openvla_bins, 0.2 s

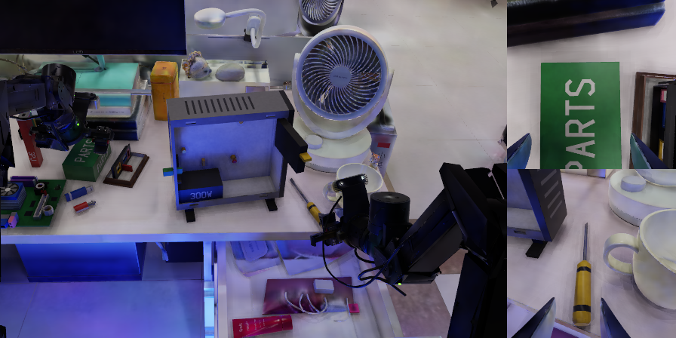R 153 92 924, -39 -21 90, 91 -21 35, 34. L -379 -43 1034, -2 38 93, 100 10 -2, 79. Camera 699, 5 -77 -64

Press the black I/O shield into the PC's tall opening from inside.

128 128 128 128 128 128 100 143 125 117 128 131 130 166
